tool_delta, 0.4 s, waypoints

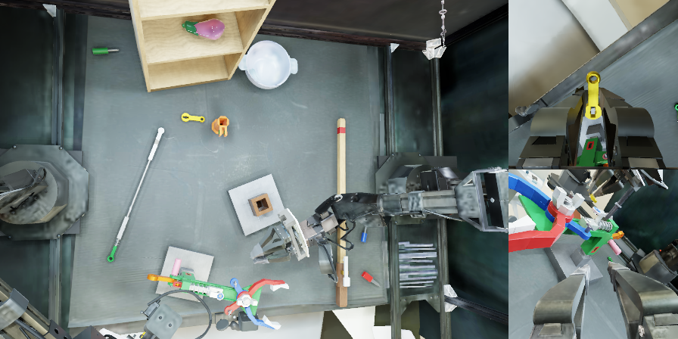R 194 716 -138, -86 10 -50, -45 -63 63, 18. L -45 713 -303, 12 99 -11, -79 16 59, 11. Camera 850, 25 96 7, 97 -26 0

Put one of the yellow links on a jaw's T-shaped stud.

R500500500500500500499 L450433427516491574489
